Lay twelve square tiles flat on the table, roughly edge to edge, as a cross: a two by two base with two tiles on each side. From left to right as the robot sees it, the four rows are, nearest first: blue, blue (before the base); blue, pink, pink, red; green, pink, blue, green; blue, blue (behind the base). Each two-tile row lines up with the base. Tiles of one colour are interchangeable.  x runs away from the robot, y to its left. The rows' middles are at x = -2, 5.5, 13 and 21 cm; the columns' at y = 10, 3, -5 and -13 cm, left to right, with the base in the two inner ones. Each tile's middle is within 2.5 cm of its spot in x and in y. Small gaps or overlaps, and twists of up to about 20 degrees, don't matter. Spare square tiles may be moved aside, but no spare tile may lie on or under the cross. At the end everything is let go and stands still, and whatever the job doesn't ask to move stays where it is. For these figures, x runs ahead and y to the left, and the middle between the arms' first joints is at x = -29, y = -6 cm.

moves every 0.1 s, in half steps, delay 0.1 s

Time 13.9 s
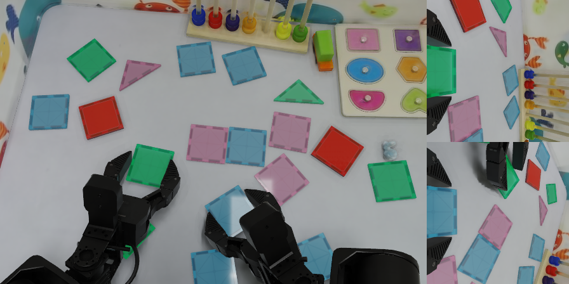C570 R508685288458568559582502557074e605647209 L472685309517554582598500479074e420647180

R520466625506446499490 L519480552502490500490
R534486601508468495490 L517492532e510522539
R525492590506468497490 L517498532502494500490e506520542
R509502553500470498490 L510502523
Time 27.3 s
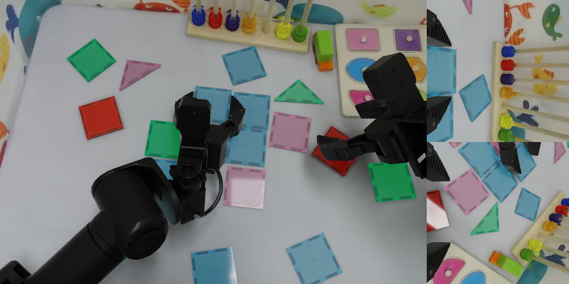C570 R555672320470585544581498559088e619627234 L500687341509553585599500489075e427657230

R535482489517604510500e479560426 L500492500500500500512
R536502476515608509500e450582424 L498480500500500500506
R527528465513604507500e417598428 L502468496496514500500
R510546461513592505500e389598439 L505460491494526501500
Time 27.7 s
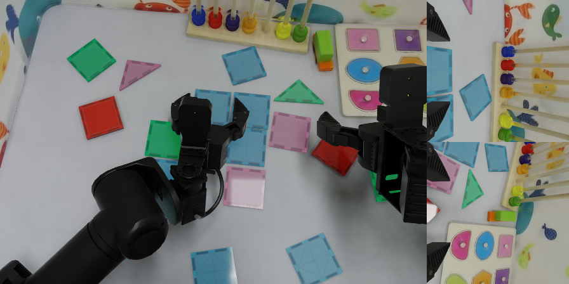C570 R562667323501575566600497502088e612638224 L501685340511554583599500487087e425656231

R493554469512574503500 L505458487490548503500
R496556478512570499500 L512466477484566506500
R494564482506550499500e378550462 L497470492493548507500
R488570483500530502500 L498478500498530504500
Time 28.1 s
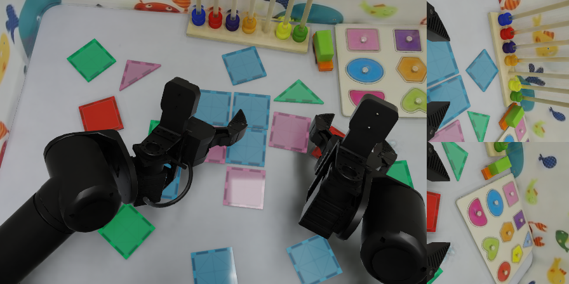C570 R564676319539567564586500448088e590653215 L503680335538562569588499453087e413648238

R497544490500514500500 L503496494498516502500
R495518494 Le502500502
Le508506497
hold
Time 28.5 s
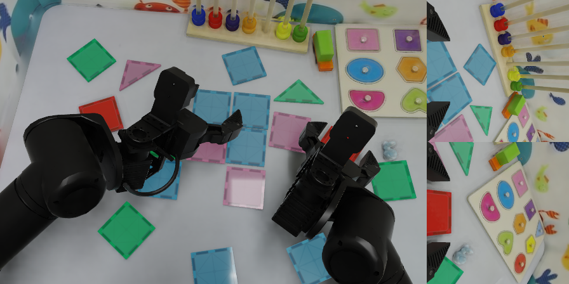C570 R563683317544567560580500441088e581656211 L503678335543563565583500444087e409644242

hold
hold
hold
R502522500
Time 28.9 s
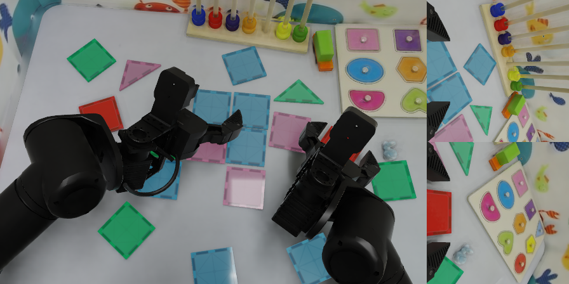C570 R563683317544567560580500441088e581656211 L503678335543563565583500444087e409644242

R504544500
R504542496
R502524496
R500508500498500500493e485504493
